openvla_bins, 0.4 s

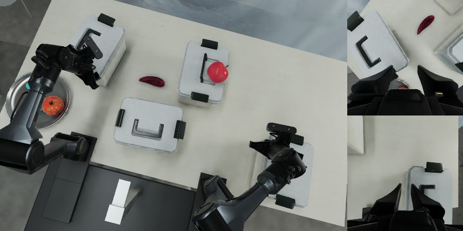R 341 106 813, 17 -7 98, 96 24 -15, 22. L -290 -161 824, 9 -2 100, 54 84 -4, 60. Camera 981, 7 -23 -97

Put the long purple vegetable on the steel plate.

152 171 132 124 142 127 55 208 118 162 111 130 204 154
